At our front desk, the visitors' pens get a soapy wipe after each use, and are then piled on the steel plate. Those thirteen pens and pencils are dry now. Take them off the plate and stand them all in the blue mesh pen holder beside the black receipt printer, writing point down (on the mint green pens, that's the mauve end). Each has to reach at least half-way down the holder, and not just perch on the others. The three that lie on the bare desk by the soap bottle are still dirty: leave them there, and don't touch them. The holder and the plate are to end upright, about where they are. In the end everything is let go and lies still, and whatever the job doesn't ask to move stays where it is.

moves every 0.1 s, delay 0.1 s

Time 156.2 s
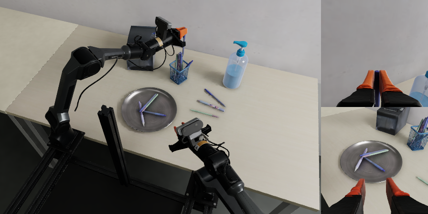C553 R517708384456537582587494549030 L527682495579500561561486422007

L496505504
L497506504
L498506503
L498506503
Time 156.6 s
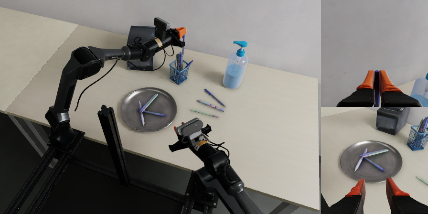C553 R517708384456537582587494549030 L526682495579498562561485422007

L498506503
L499505502
L499503502
L499501501
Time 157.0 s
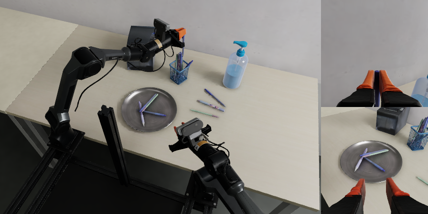C553 R517708384456537582587494549030 L526683496578497562561485423007

hold
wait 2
L501514498501501500509
L501529496
L502540494
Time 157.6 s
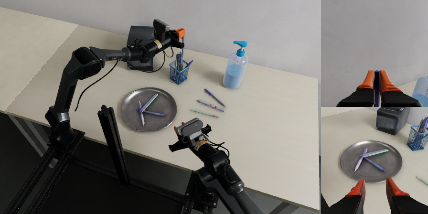C553 R517708384456537582587494549030 L526685496578496563561485423008

L503544492500502501500
L504539491
L504534490500503500500
L505529490501503499500
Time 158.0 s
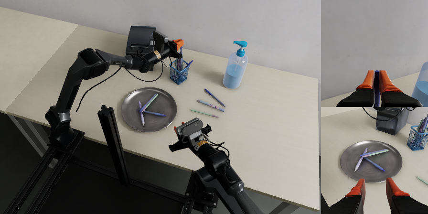C553 R517708384456537582587494549030 L525698495578498563562485423008

L505526490501503499500
L506523490
L506521490
L506519490
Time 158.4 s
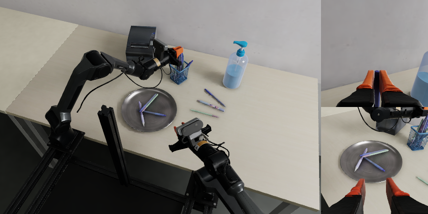C553 R517708384456537582587494549030 L525709494579497562561485422008

L505519491
L504512492
L504506494
L503501495
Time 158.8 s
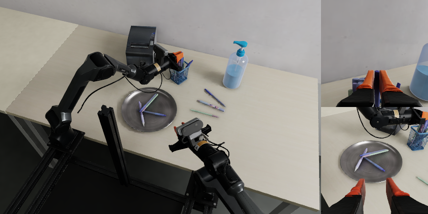C553 R517708384456537582587494549030 L525714492579497561560485421008

L503500496
L503500496
L503500496
L503500496
L502500497
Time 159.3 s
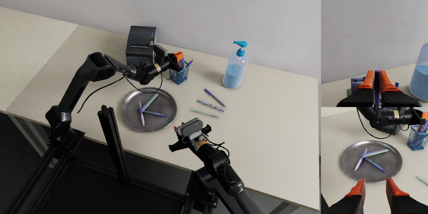C553 R517708384456537582587494549030 L526714491579496561560485421008

hold
hold
hold
L500500500500501500514
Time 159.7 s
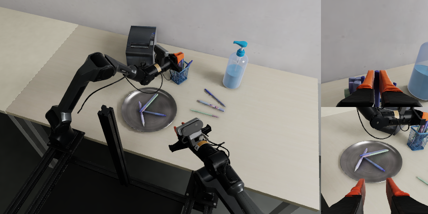C553 R517708384456537582587494549030 L526714491580496560559485421008

L500500500500501500509
hold
hold
hold
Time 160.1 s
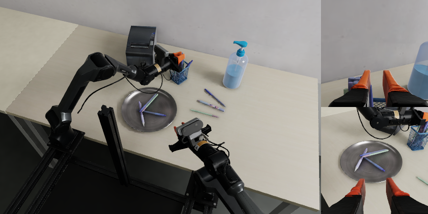C553 R517708384456537582587494549030 L526714491580496560559486420017

hold
L497498498
L493497495
L485489488
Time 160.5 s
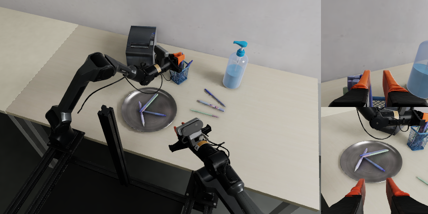C553 R517708384456537582587494549030 L526715490580497560559485420017

L478477482500500500500
L476458474501501501500
L476446469501501502500
L475441465501502503540
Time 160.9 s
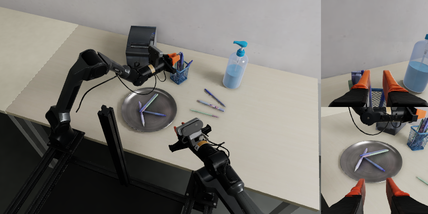C553 R517708384456537582587494549030 L520711485580499560559485420017

L474443461500503505540
R498496502500497494500 L469451458499503507540
R496492504500495489500 L464456456499503508540
R491483511500489477500 L459465453499503509535
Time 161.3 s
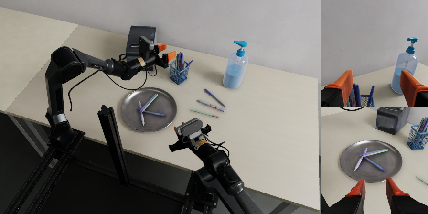C553 R517708384456538581586493550030 L509689471582502557557487419073

R486476517501484467500 L456470452499503509518
R481475524501479461500 L452479451499503509505
R478478528501477458500 L449485452499504509500
R475485533500474458500 L446494452499504509500
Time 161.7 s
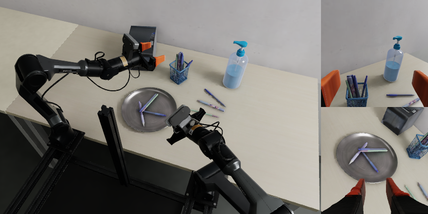C553 R513700390459554574569465563030 L494678454584509553554491416098

R474490536500473459500 L445501453499503509500
R472497539499471459500 L444510454499503509500
R471502540498471460500 L443517456499504509500
R469509541497470461500 L444526458499504509500
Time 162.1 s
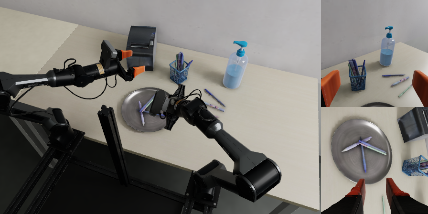C553 R504697403467572561525444579030 L476677438585516550551495414098

R468515542496469462500 L445532460499504509500
R468523541495468463500 L448540464499504509500
R468529540495467463500 L450546467499504509500
R469537538493466464500 L455552471499504509500
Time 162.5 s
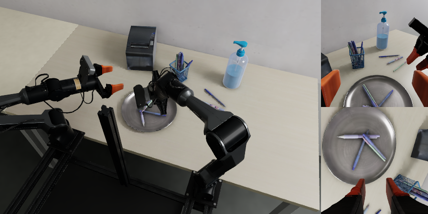C553 R495702415480585549480448583030 L459684426586521546547498412098

R470542537492466465500 L460557474499505509500
R473547533491466467500 L471547482500504508500
R475551529490467468500 L480537488500503506500
R482543520491474474500 L489520494500501504500
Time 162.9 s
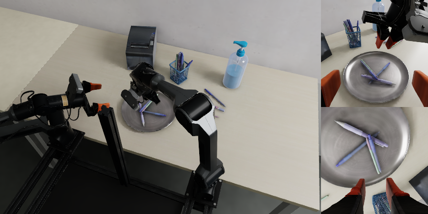C553 R483718430500594535429476566030 L445702416586529541543501410098

R488533512493480481500 L495509497
R495517505496489489500 L498503499
R497505502499494494500
R498500500500497497500
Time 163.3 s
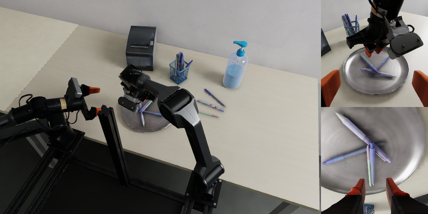C553 R479729434511595529414495551030 L443706415586530540542503409098

hold
hold
hold
hold
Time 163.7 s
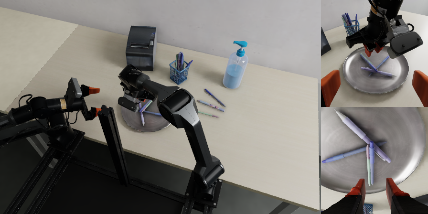C553 R479729435512595529413495550030 L443706415586531540542503409098

hold
hold
hold
hold
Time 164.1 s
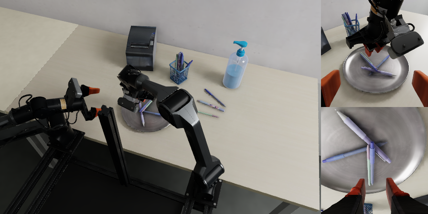C553 R479729434512595529413496549030 L443706415586531540542503409098

R496512493496502500485
R491525487492503501485
R492523487493503501493
R492527488493503502500
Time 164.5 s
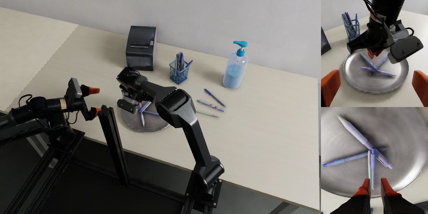C553 R478733433514596525413499549015 L443706415586531540542503409098

R493529489494503502500
R495532492496502502500
R497532495497502502500
R498527497498502502500
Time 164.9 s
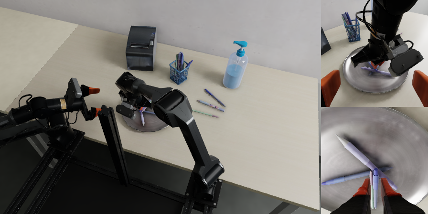C553 R477741430514597519414503550015 L443706415586531540542503409098

R498522499499502502500
R499514499499502502500
R499508498500502502500
R499505498
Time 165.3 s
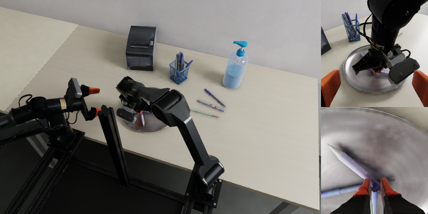C553 R476747430514597518414503550015 L443706415586531540542503409098

R499504497
R499503498500502502485
R500503498500502502485
R499502498500501501493
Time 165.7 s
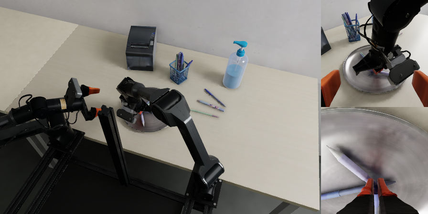C553 R476748430514597519414502551008 L443706415586531540542503409098

R499501498499501501493
R500501499499501501493
R501492500
R501483500500502500493
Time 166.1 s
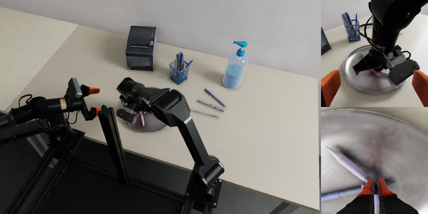C553 R476748430513597519414502551008 L443706415586531540542503409098

R502473501501502500493
R503463503502503501493
R504454505504502503493
R505450505505502504493
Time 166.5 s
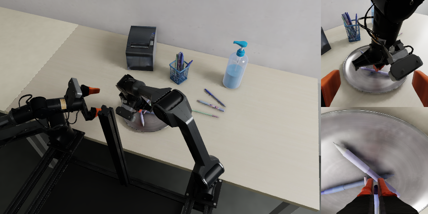C553 R476742429513597519415501553008 L443706415586531540542503409098

R506463505504502503493
R505478505
R504489504
R503492504
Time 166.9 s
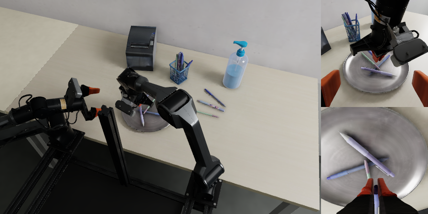C553 R477733430510597522416496555008 L443706415586531540542503409098

R503492504
R503492504
R502493503
R501495502
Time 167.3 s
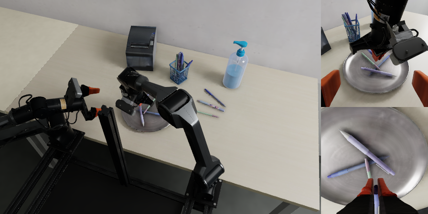C553 R477732430510597522417496555008 L443706415586531540542503409098

R500497501
hold
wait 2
R499493507502504503493
R498487514504509506493
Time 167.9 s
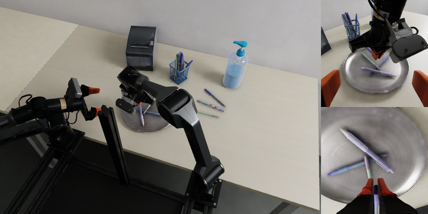C553 R477731431510597522417496555008 L443706415586531540542503409098

R498473529508520513493
R497463541510530519493
R500457549512536523493
R503457551512538525493
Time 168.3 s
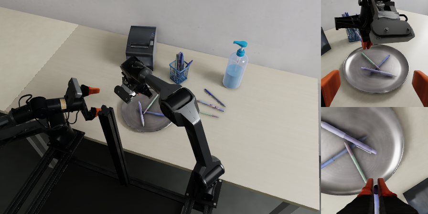C553 R476721441501595531432478570008 L443706415586531540542503409098

R508462550510539526493
R511464549509538527493
R515465548509538529493
R518465547509537530493
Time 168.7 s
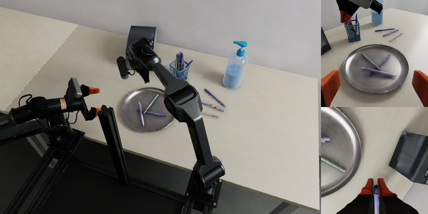C553 R480705458492589546477454585008 L443706415586531540542503409098

R521465547509537531493
R523464547510536532493
R526466545510535534493
R529467543510534535493
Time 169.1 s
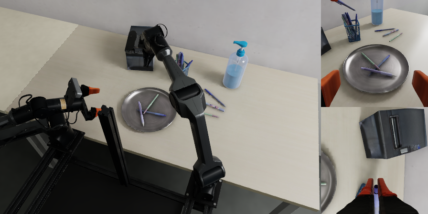C553 R488692473486579560529446579008 L443706415586531540542503409098

R533470542510533536493
R536472540510532536493
R540477537509532537493
R542481535509531538493
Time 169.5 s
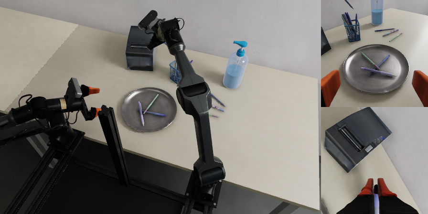C553 R500682486485566573574458553008 L443706415586531540542503409098

R544493530509529537493
R545504524508528536493
R535510515506521529493
R525509508505515522493
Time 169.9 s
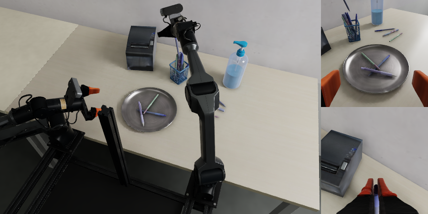C553 R516681494489556582597489520007 L443706415586531540542503409098

R511503504505508513493
R502499503504504507493
R499496503503501503493
R498497502502501502493
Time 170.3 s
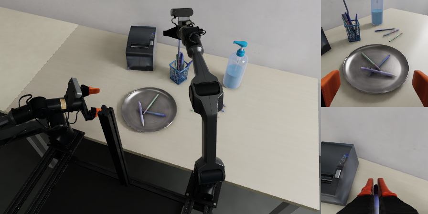C553 R521684495491553585599501510007 L443706415586531540542503409098

R498497502
R498497502
R498497501
R498498501
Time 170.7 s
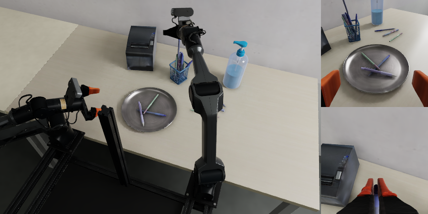C553 R521683496491552585600503509007 L443706415586531540542503409098

hold
hold
hold
R499515498500500500509
R499530496
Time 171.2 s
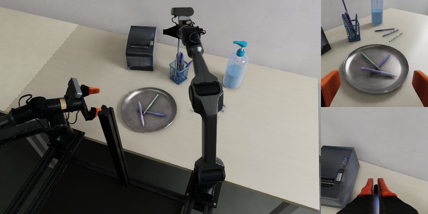C553 R521682496491551586600503509008 L443706415586531540542503409098

R499539495
R498541495
R497536496501499500500
R497532496
